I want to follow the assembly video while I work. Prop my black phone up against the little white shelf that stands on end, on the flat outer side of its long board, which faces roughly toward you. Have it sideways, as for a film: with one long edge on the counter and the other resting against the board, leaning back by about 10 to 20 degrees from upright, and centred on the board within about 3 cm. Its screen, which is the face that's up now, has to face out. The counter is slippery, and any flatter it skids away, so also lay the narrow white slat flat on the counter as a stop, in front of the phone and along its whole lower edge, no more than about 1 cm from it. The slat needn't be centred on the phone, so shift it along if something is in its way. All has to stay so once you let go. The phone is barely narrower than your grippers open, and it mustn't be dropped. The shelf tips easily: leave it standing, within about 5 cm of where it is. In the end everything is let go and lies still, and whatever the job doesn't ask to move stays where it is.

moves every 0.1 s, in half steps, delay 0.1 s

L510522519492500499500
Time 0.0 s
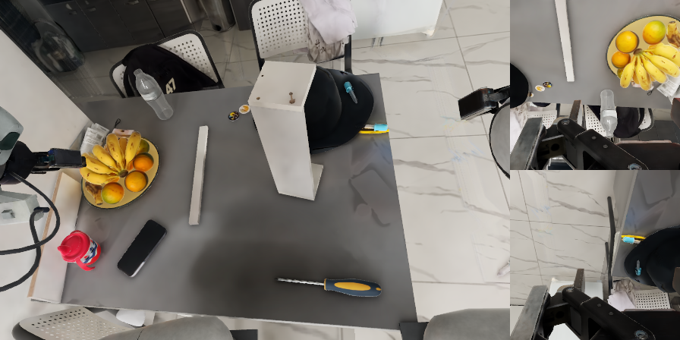C556 R575623344499590544400499499088e563578196 L376620341498587549400500496088e431570203

L519544535483500500500
L529564554475500499500
L524556554477500500500
L523558562474498501500
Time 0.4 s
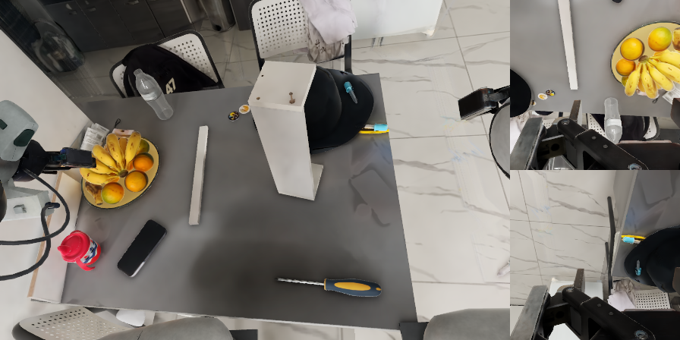C556 R575623344499590544400499499088e563578196 L380627344499591542400501497088e429566208

L520554566474498501500
L520556570471498502500
L515544561478498502500
L518548565477498500500
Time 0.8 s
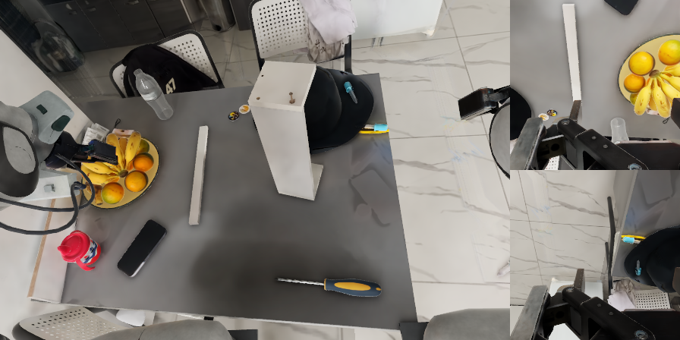C556 R575623344499590544400499499088e563578196 L383637351499596529400500498088e427559221

L520550566477498500500
L525556570475498499500
L524546561477496498500
L525550563475496497500
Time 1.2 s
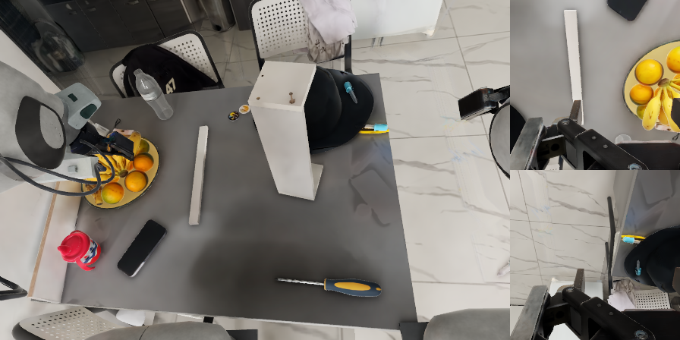C556 R575623344499590544400499499088e563578196 L386644358498598520400498499088e425555234

L527552564474496496500
L530558567471498497500
L525546557475498497500
L527550562475498497500
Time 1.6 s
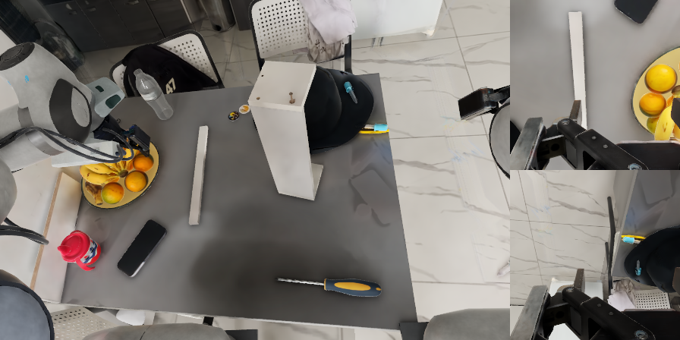C556 R575623344499590544400499499088e563578196 L389653365498600508400498499088e424553250

L529552563474496496500
L532556566471496497500
L527546558475496497500
L527550562473496498500
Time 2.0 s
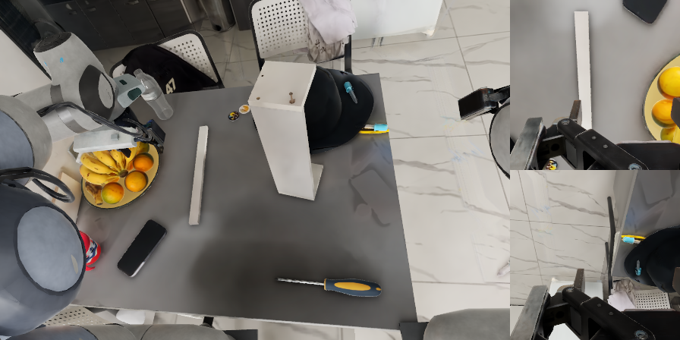C556 R575623344499590544400499499088e563578196 L393662372498600496400498500088e425554266

L529554563473496498500
L532558566471496497500
L528548560475496497500
L527554562475496497500
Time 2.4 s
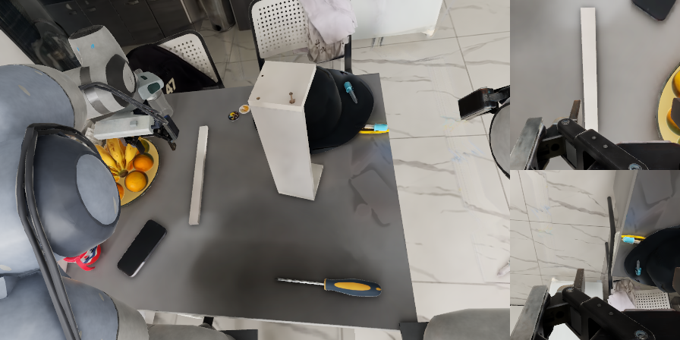C556 R575623344499590544400499499088e563578196 L398671380498598482400498500088e427559285

L529556563474496496500
L531562564471496497500
L527550558477496498500
L527558558475496497500
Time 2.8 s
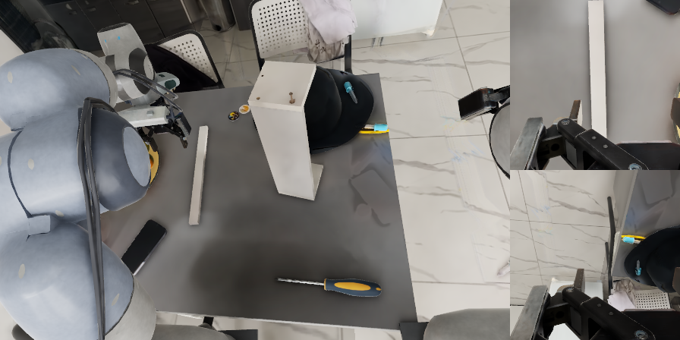C556 R575623344499590544400499499088e563578196 L401680387499595470400499501088e428567300

L526564555475496497500
L527566553473496498500
L522558549477496498500
L518556541482496497500
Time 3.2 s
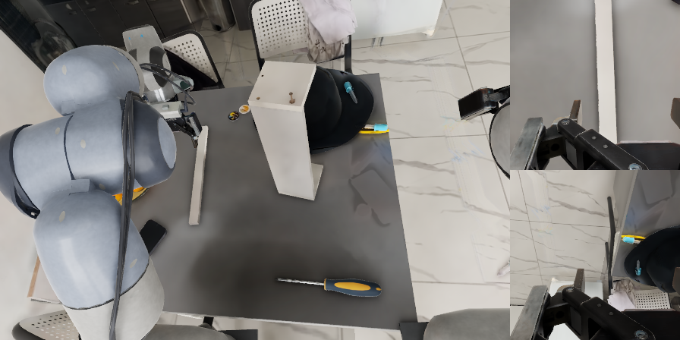C556 R575623344499590544400499499088e563578196 L404690393498591459400499502088e429578313

L512550530486496497500
L509542521488494498500
L507532516491494496500
L508524514493494495500
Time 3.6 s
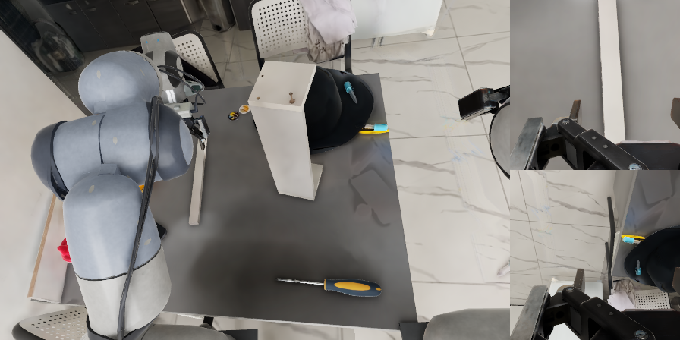C556 R575623344499590544400499499088e563578196 L405698395497589454400498502088e429587320

L508518512495494496500
L509514510495494496500
L510512508495494496500
L510512508495494496500
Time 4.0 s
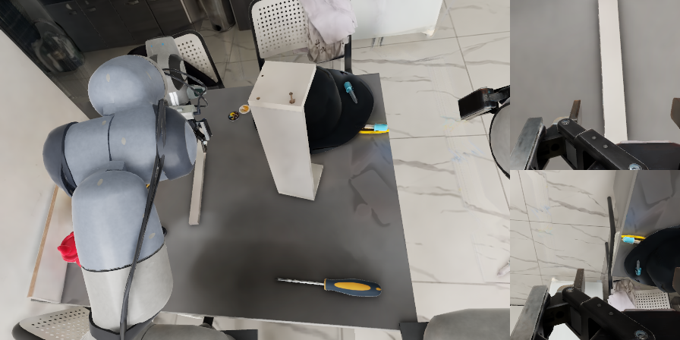C556 R575623344499590544400499499088e563578196 L405702396497587452400498502088e429591323

L510514508495494496500
L510510508495494496500
L510504508497494497500
L510500508497494497500
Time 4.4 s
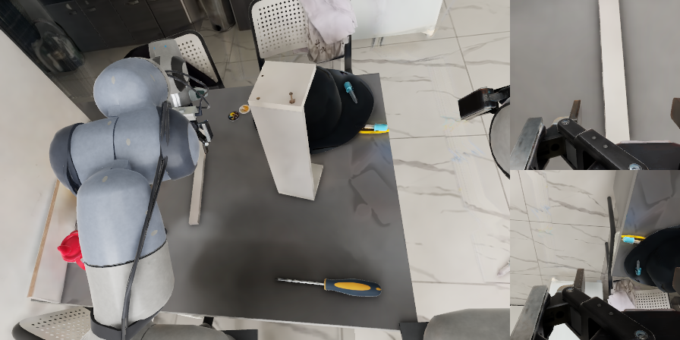C556 R575623344499590544400499499088e563578196 L405704396497587450400498503088e429594324

L509496505500494496500
L509494504500494496500
L509494504500494496500
L507494503499494497500
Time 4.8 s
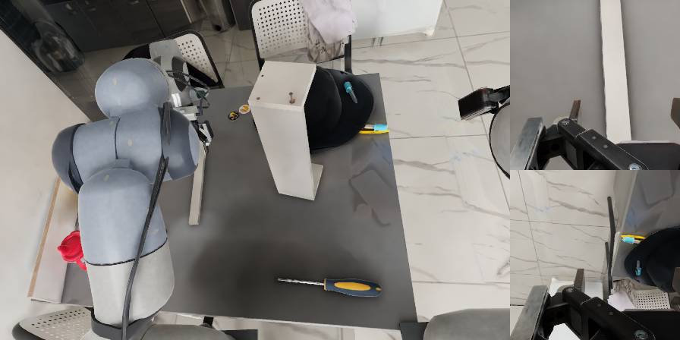C556 R575623344499590544400499499088e563578196 L405705397498587450400499502088e429594325

L505496504
hold
hold
hold
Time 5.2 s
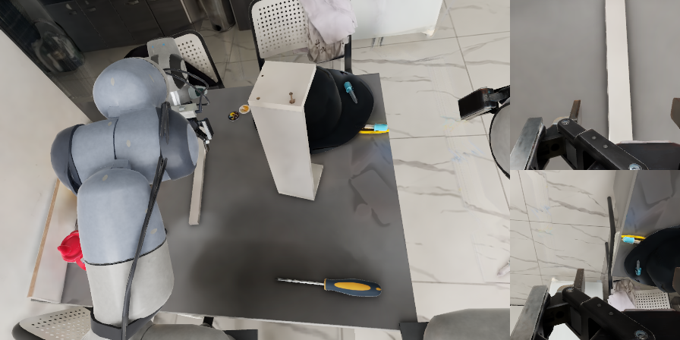C556 R575623344499590544400499499088e563578196 L406704397500587450400500500088e428595325

hold
hold
hold
hold
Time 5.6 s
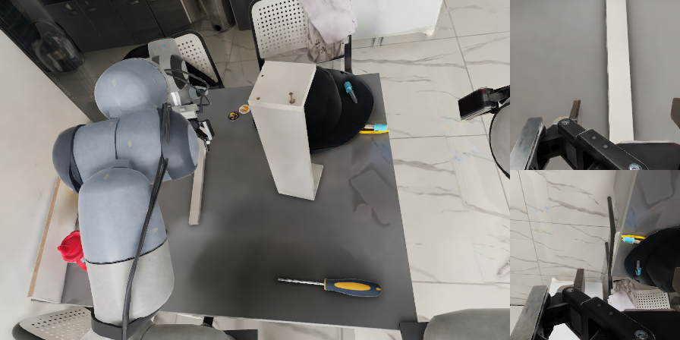C556 R575623344499590544400499499088e563578196 L406704398500586450400500500088e428595325

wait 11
L500514496500500500468
L498530495500500500468
L498530495500500500469
L497540497500500500487
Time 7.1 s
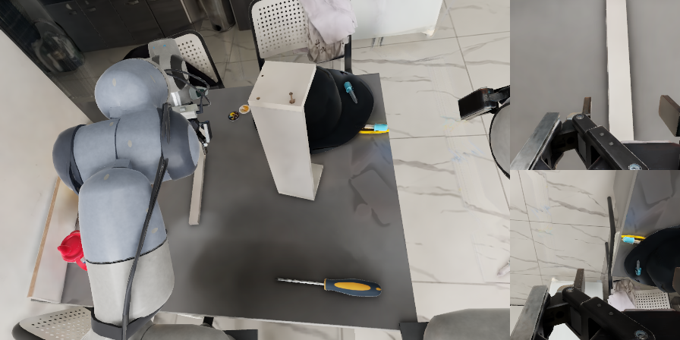C556 R575623344499590544400499499088e563578196 L406705397500586449400500500062e428596325

L498544499
L497544503
L498538506
L497534507
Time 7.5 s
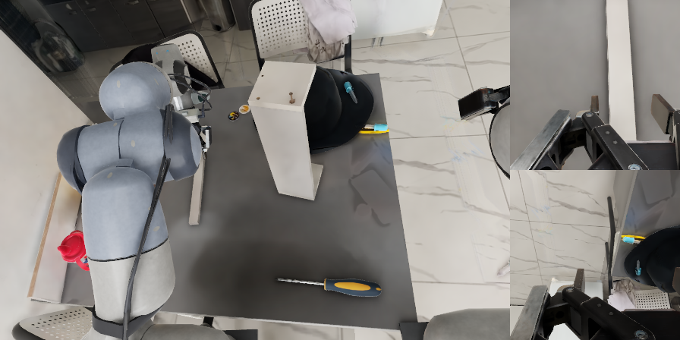C556 R575623344499590544400499499088e563578196 L406709396500585448400500500056e428598326

L499532508
L499528508
L499530508
L499532508
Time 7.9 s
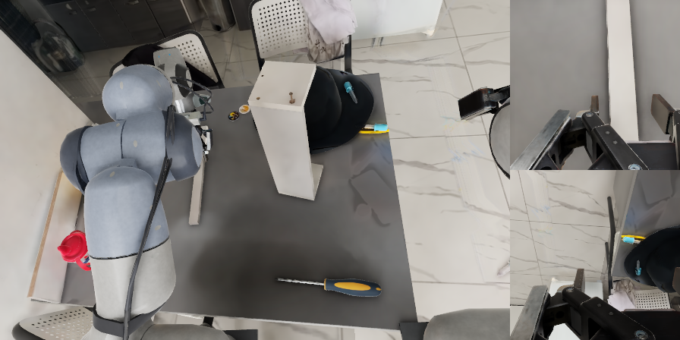C556 R575623344499590544400499499088e563578196 L406711396500585448400500500056e428599327

L499530508
L499524508
L499520508
L498516510
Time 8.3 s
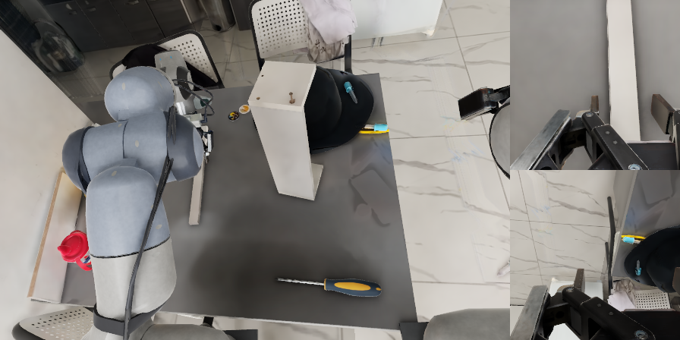C556 R575623344499590544400499499088e563578196 L406713396500585448400500500056e428600327

L500514511
L500514511
L500512506
L500510504
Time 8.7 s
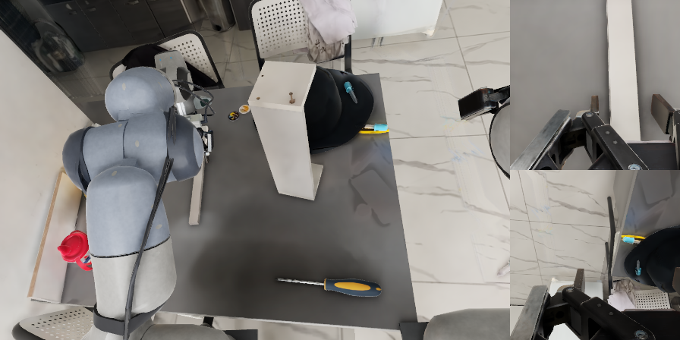C556 R575623344499590544400499499088e563578196 L406714397500586449400500500056e428600328

L500506500
hold
hold
hold
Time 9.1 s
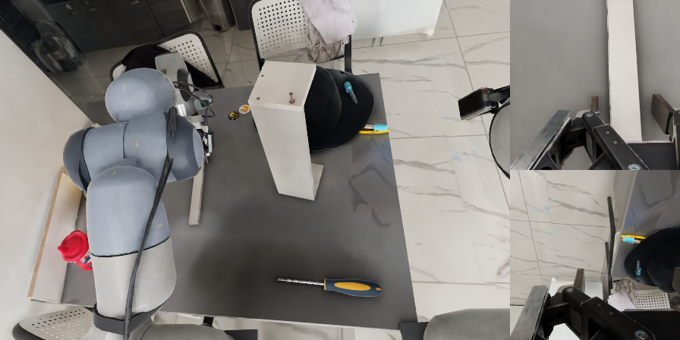C556 R575623344499590544400499499088e563578196 L406716397500586450400500499056e428600328

hold
L500498500500500500460
L500498500500500500460
L500498500500500500460
L500498500500500500464
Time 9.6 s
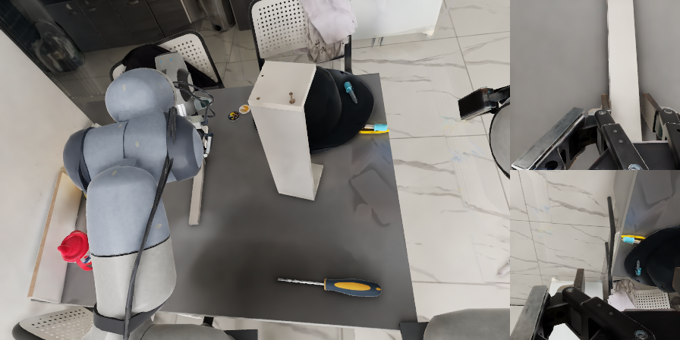C556 R575623344499590544400499499088e563578196 L406716397500586450400500499028e428600328

L500498500500500500472
L500498500500500500472
L500498500500500500472
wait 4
L504460495
L508422490
L521406474500492500490
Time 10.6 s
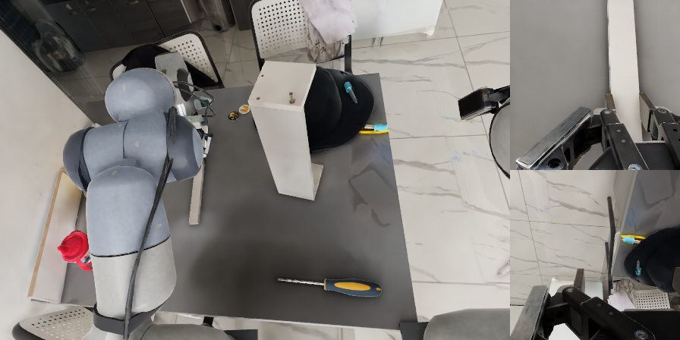C556 R575623344499590544400499499088e563578196 L406715397500587450400500499029e428599327

L535400454498484499490
L547422434496472499490
L552448421496464500490
L552472415496458500490
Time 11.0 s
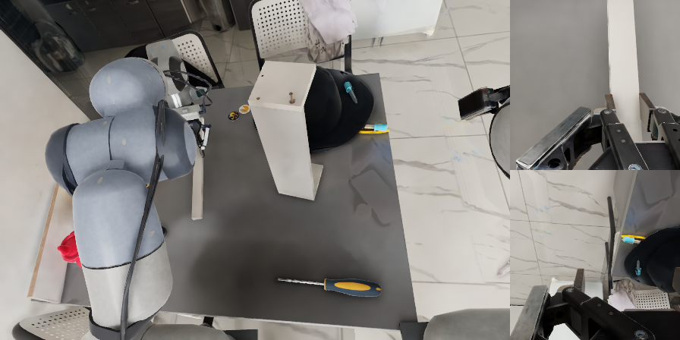C556 R575623344499590544400499499088e563578196 L410703395505587452400501491029e428591323

L551488419496456500490
L549494423497456501490
L546496426499456502490
L545492427499456504490
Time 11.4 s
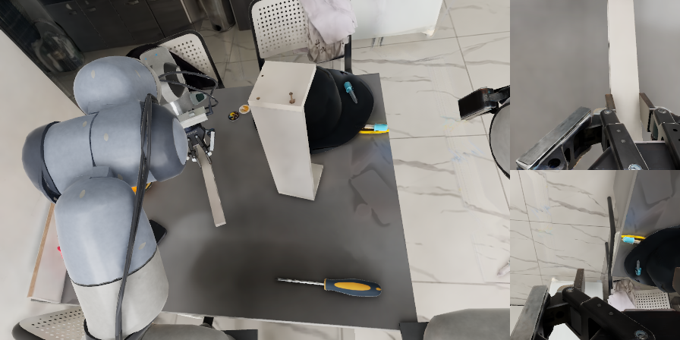C556 R575623344499590544400499499088e563578196 L419702385518586452406501466029e429582317

L545490427499456504490
L548488426501456503490
L547488428501456503490
L548488426501456503490
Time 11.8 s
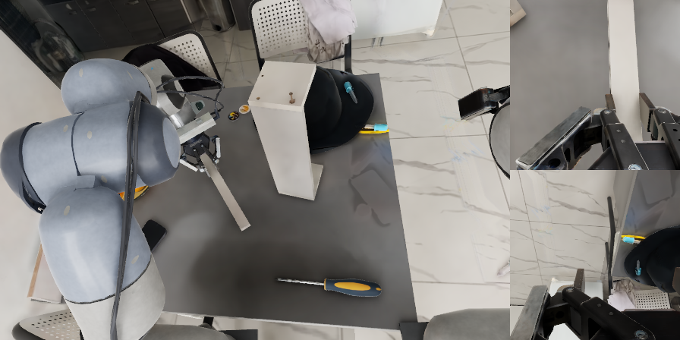C556 R575623344499590544400499499088e563578196 L425703378527586456414501449029e429577311

L548488426499454502490
L547488428501454503490
L547488428501454503490
L547488428501456503490
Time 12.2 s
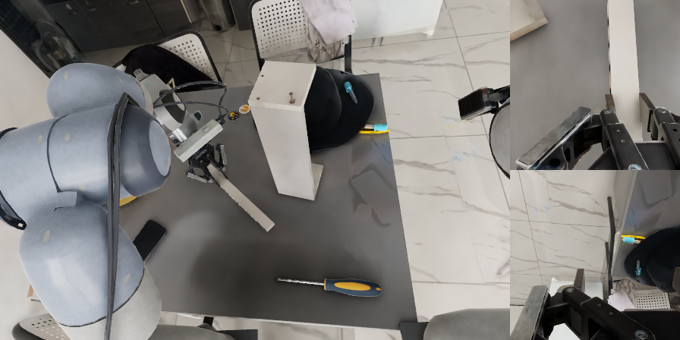C556 R575623344499590544400499499088e563578196 L433704369537586465430500428029e430569303

L547486428501456503490
L548486431502456501490
L548486431502456501490
L548486431502456501490
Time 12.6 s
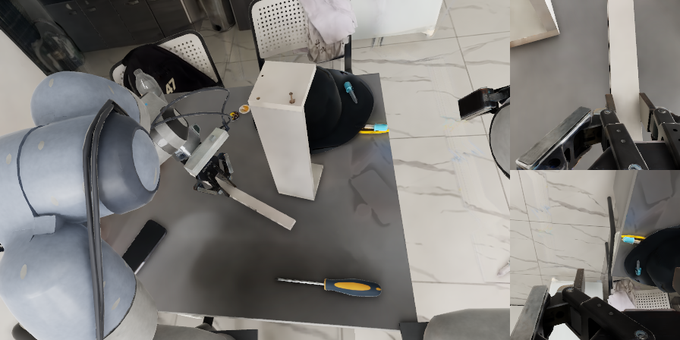C556 R575623344499590544400499499088e563578196 L439704362543586472446500416029e431564296

L548486431500454500490
L557488430502466501490
L562492434502478501490
L562492440502490501490
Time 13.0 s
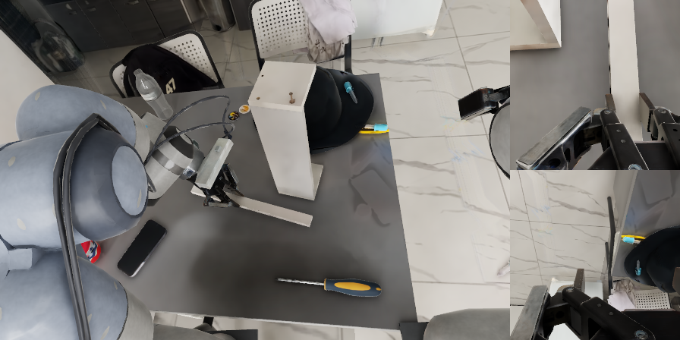C556 R575623344499590544400499499088e563578196 L446705352548586482465499406029e431559287

L546492458
L535498486
L525502507
L523506519
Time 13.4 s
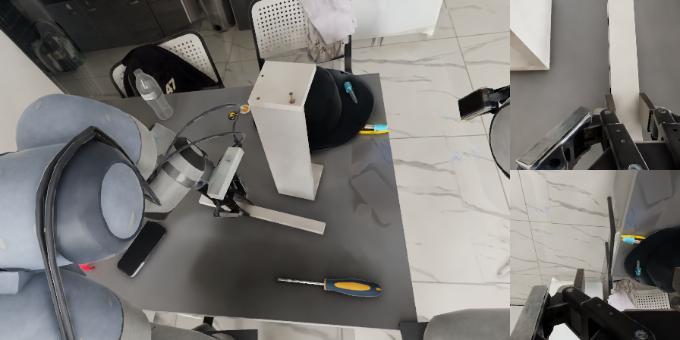C556 R575623344499590544400499499088e563578196 L452705347548586483467499406029e432558283

L522510521
L519514522
L517518524
L516520525
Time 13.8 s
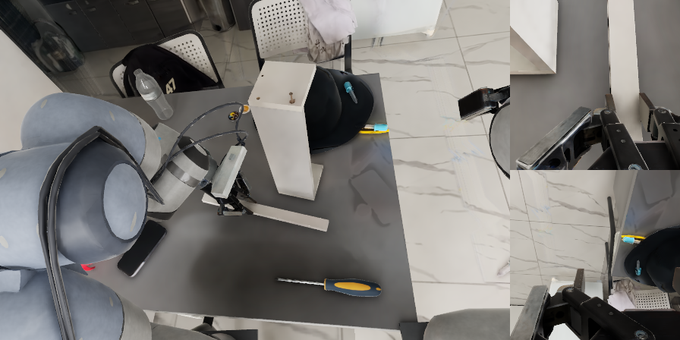C556 R575623344499590544400499499088e563578196 L454706348548586484468500405029e433558284

L516520525
L516520525
L513514522
L511510517
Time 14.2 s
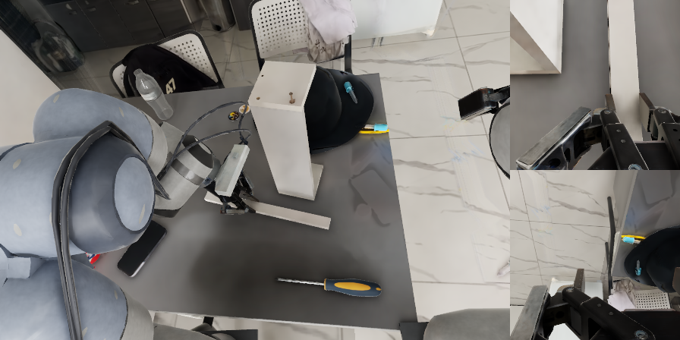C556 R575623344499590544400499499088e563578196 L455708350548586484468500405029e434559287

L509508514
L508504512
L508504512
L507504509
L507504509
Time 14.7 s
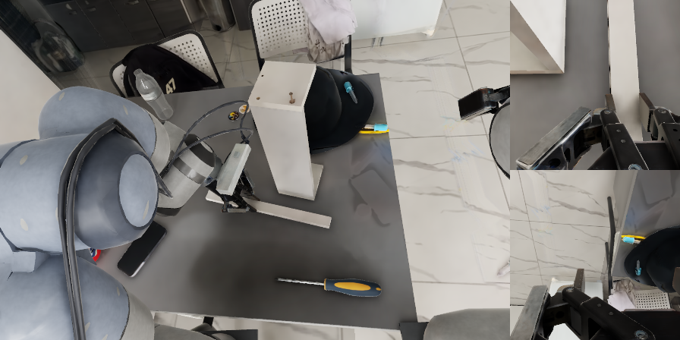C556 R575623344499590544400499499088e563578196 L456708351548586484468500405029e434560288

L504504506
L501504503
hold
hold
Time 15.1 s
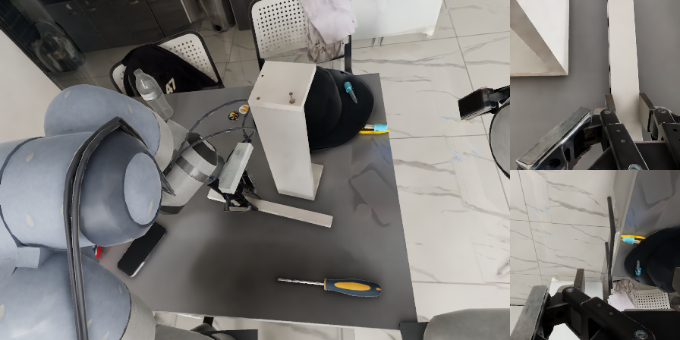C556 R575623344499590544400499499088e563578196 L457709352548586483467500405029e435560289

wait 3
L502502507
L505508515
L505514519
L507518520
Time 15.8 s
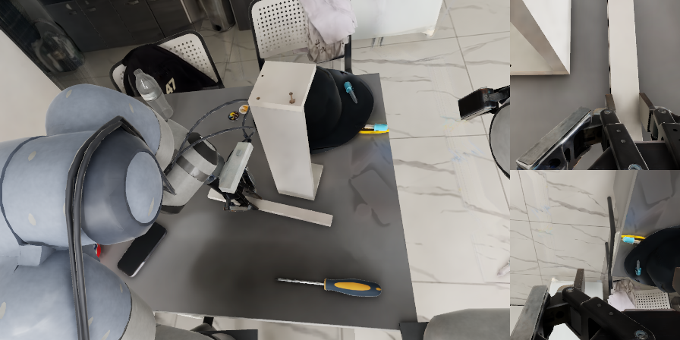C556 R575623344499590544400499499088e563578196 L457709353548586484468500405029e435561290

L507520516
L506522513
L505522508
L504522506
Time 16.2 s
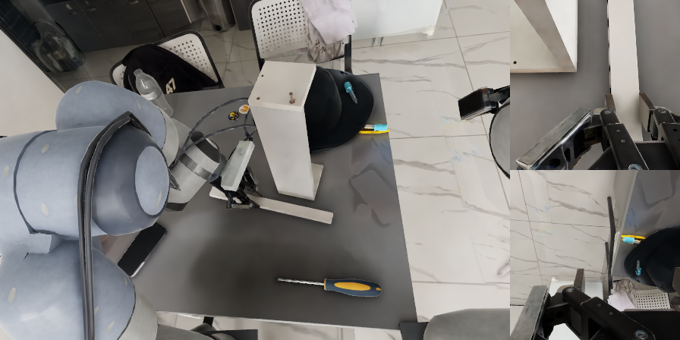C556 R575623344499590544400499499088e563578196 L458712356548586484468500405029e436563293

L503522503
L503516503
L504512501
L504506501
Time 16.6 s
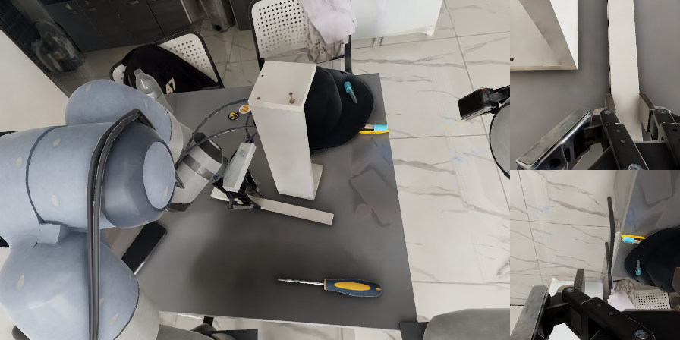C556 R575623344499590544400499499088e563578196 L458714356548586484468500405029e436564295

hold
hold
hold
L502502501500500500540
L500502500500500500540
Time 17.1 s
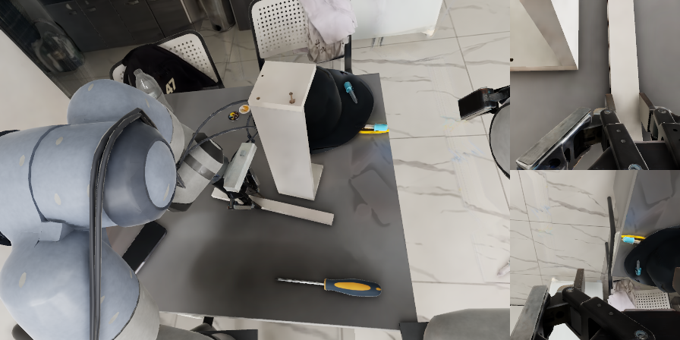C556 R575623344499590544400499499088e563578196 L458714356548586484468500405029e436564295

L500502500500500500540
L498502499500500500540
L498502499500500500536
L496502499500500500522
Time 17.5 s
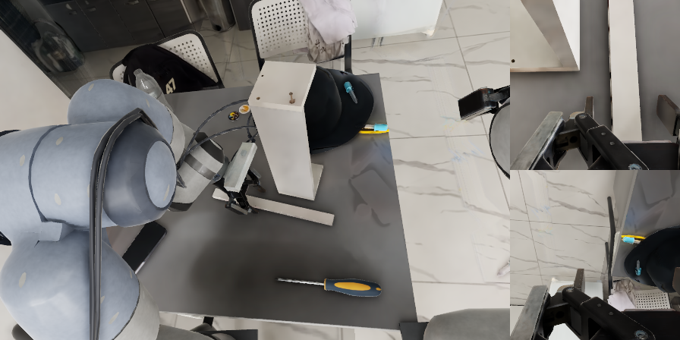C556 R575623344499590544400499499088e563578196 L458714356548586484468500405073e436564295

L496502499500500500509
hold
hold
hold
hold
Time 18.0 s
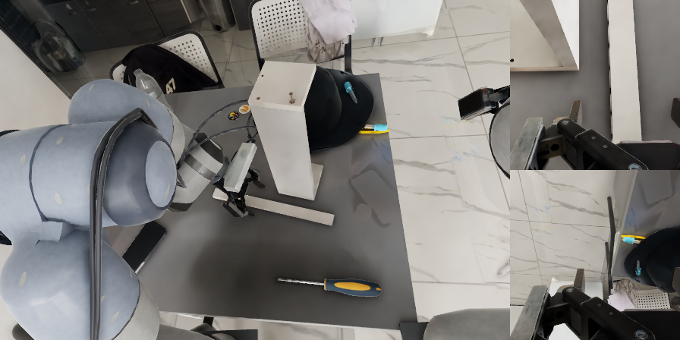C556 R575623344499590544400499499088e563578196 L458715356548586484467500405088e436564296

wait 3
L486460503502504501500
L469420507502508501500
L448400506507524503500
L433386496509536505500
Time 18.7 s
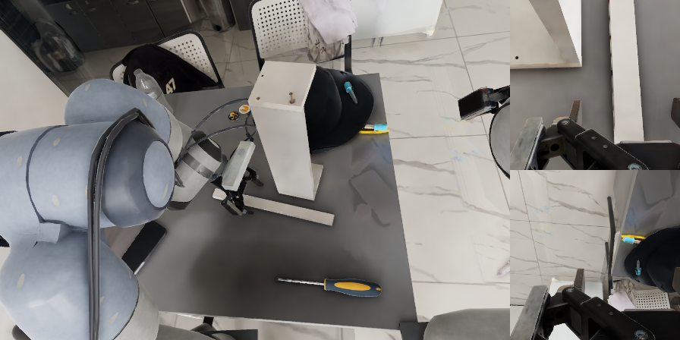C556 R575623344499590544400499499088e563578196 L456712358547587484465502406088e436563294

L419398482512544507500
L413418469512550507500
L405448457512554507500
L401470447512554507500
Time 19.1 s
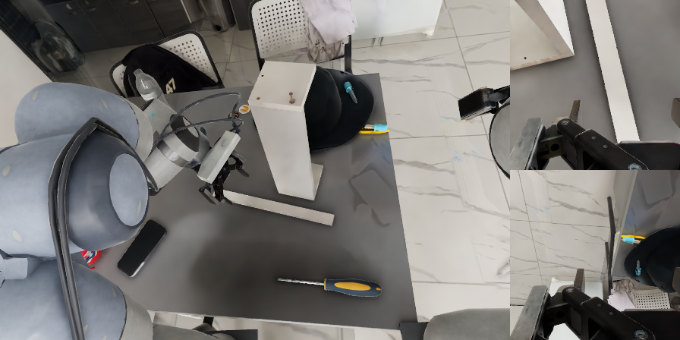C556 R575623344499590544400499499088e563578196 L444699359540590482444509418088e431559286

L400486442512556509500
L400492438512556509500
L401490440512554509500
L401490445513554509500
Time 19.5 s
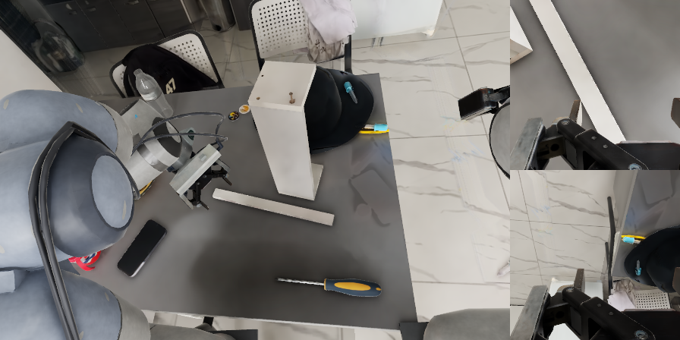C556 R575623344499590544400499499088e563578196 L431700354533592479426512434088e429558283

L401488447515554510500
L400488448518554509500
L401488447518554509500
L401490447518554509500
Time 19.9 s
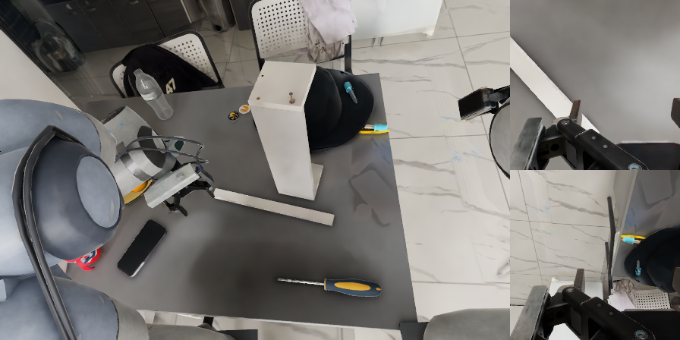C556 R575623344499590544400499499088e563578196 L415701348524595479409514460088e426557280

L401490447517554511500
L402490449517554511500
L405490451518554509500
L405488451518554509500
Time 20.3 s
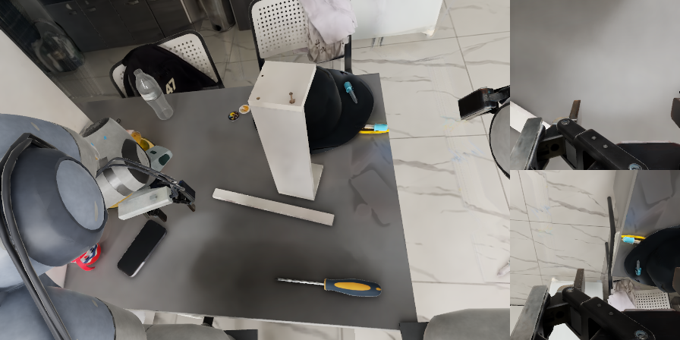C556 R575623344499590544400499499088e563578196 L401701344516597482402513483088e424556276

L405488451518554509500
L407488451518554509500
L409490452518554509500
L411492453518554509500
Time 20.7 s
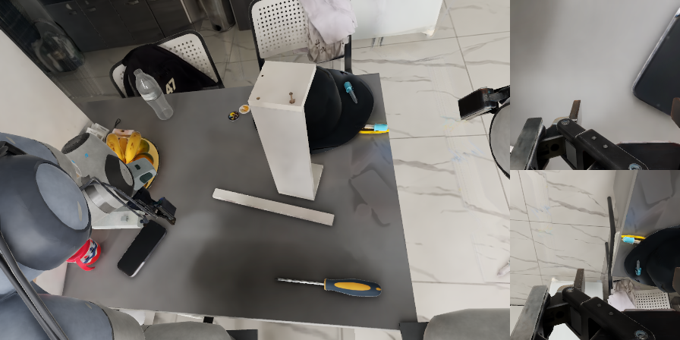C556 R575623344499590544400499499088e563578196 L386702339509599487401510511088e421555273

L417498453516552508500
L429500456514548508500
L444502461512540507500
L460508465509530505500
